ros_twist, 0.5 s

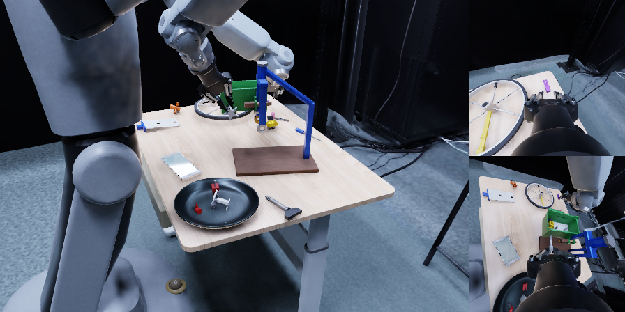R 353 63 189, 49 26 -83, 87 -27 42, 14. L 661 429 44, 24 67 -70, 94 -33 1, 35. Camera -24 -905 628, 33 81 -49, 93 -38 -1

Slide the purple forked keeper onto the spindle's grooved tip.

right_twist: {linear: {x: 0.004, y: 0.013, z: 0.000}, angular: {x: 0.00, y: 0.00, z: 0.00}}
right_gripper: {position: 0.000}
left_twist: {linear: {x: 0.000, y: 0.000, z: 0.000}, angular: {x: 0.00, y: 0.00, z: 0.00}}
left_gripper: {position: 0.035}
